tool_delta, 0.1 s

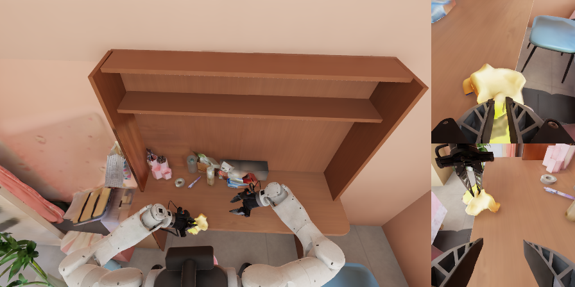R 96 1064 545, -78 62 6, 8 0 100, 49. L -101 1130 481, 68 71 16, 23 -1 -97, 11. Camera 1170, 0 73 68, 100 -1 0

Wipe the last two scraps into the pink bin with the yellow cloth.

R500500500500500500501 L505473506500499501489
